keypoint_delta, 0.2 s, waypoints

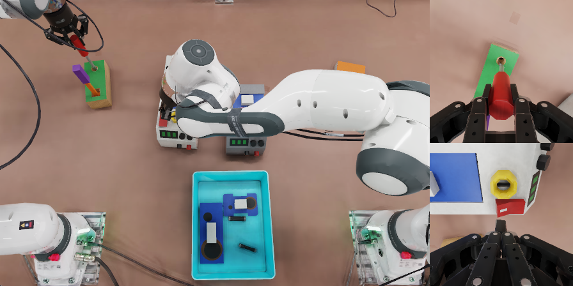R -179 874 411, -40 92 5, -8 1 -100, 0. L -465 838 634, 0 100 -2, 86 2 51, 27. Camera 1054, -1 95 32, 100 1 0

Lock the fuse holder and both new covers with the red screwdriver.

R497508507497500496497499496 L496491503475501489521501515
